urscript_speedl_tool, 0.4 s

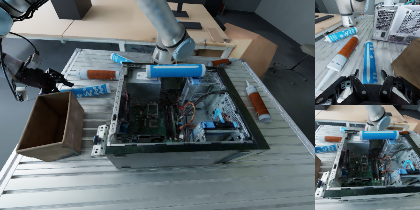R -348 452 387, 61 77 19, 29 0 -96, 76. Camera 486, 8 80 60, 100 -10 0

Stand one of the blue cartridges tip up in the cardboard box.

speedl(in_tool([-0.004, 0.001, 0.007, 0.00, 0.00, 0.00]), a=5)
rq_move(95)
